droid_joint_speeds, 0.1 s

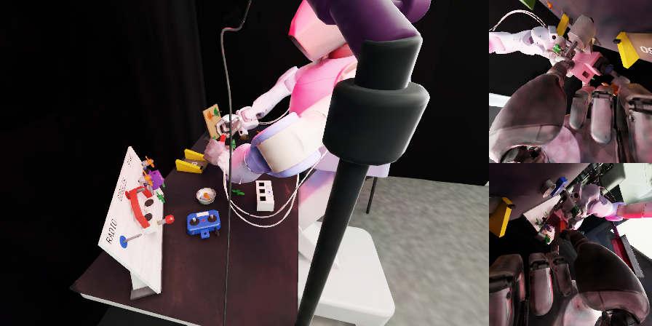R joints 64 -51 0 87 -63 -22 26, 461 -61 153, 4 92 -38, -99 -1 -14, 17, tips -48 -76 197, -46 -102 197, -28 -75 101, -8 -76 93, 11 -84 84. L joints 81 -42 -26 89 -52 -41 21, 460 19 136, 8 -89 -45, 99 2 14, 28, tips -48 77 195, -47 114 194, -28 79 96, -7 80 91, 13 87 82. Camera 236 816 597, 12 -82 -55, -99 -15 0

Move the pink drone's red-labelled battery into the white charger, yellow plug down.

[-0.14, -0.05, 0.19, 0.01, -0.08, 0.10, -0.01, 0.89, 0.000, 0.000, 0.000, 0.000, 0.000, 0.000, 0.000, 0.000, 0.000, 0.000, 0.000, 0.000, 0.000, 0.000, 0.000, 0.00, 0.00, 0.00, 0.00, 0.00, 0.00, 0.00, 0.81, 0.000, 0.000, 0.000, 0.000, 0.000, 0.000, 0.000, 0.000, 0.000, 0.000, 0.000, 0.000, 0.000, 0.000, 0.000]
